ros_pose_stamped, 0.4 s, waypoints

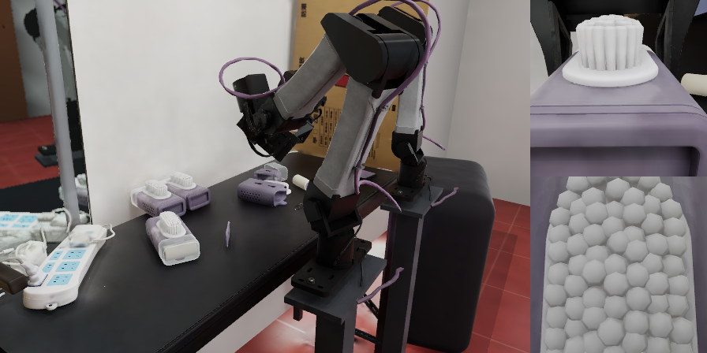R 300 -55 177, 9 92 -38, 81 16 57, 72. L 272 15 193, 38 -87 -31, -81 -14 -57, 80. Camera -272 868 447, 52 -79 -34, -83 -55 0
right_pose: {position: {x: 0.3000, y: -0.0551, z: 0.1767}, orientation: {x: -0.400, y: -0.729, z: -0.511, w: 0.220}}
right_gripper: {position: 0.0716}
left_pose: {position: {x: 0.2718, y: 0.0149, z: 0.1927}, orientation: {x: 0.500, y: -0.637, z: 0.567, w: 0.149}}
left_gripper: {position: 0.0797}

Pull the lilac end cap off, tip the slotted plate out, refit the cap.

right_pose: {position: {x: 0.3063, y: -0.0607, z: 0.1739}, orientation: {x: -0.410, y: -0.734, z: -0.504, w: 0.199}}
right_gripper: {position: 0.0518}
left_pose: {position: {x: 0.2590, y: 0.0256, z: 0.2054}, orientation: {x: 0.512, y: -0.647, z: 0.548, w: 0.134}}
left_gripper: {position: 0.0896}
